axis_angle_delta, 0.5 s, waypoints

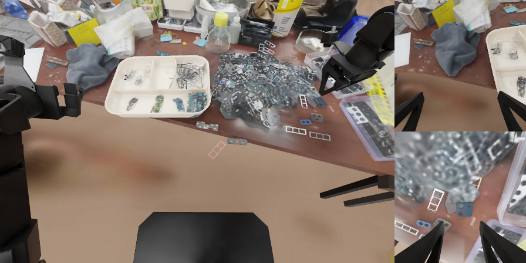R 553 -328 57, -2 4 -100, 37 -93 -5, 47. L 499 349 109, 83 10 -55, 1 -99 -16, 99. Base. Camera 219 26 408, 50 0 -87, 0 -100 0

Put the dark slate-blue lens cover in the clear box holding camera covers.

right position: -0.4 -0.2 -2.1; rotation: 0.16 0.79 -0.59 1.1; gripper: 4.8
left position: 0.0 0.0 0.0; rotation: 0.16 0.99 -0.03 0.1
base: 0.0 0.0 0.0
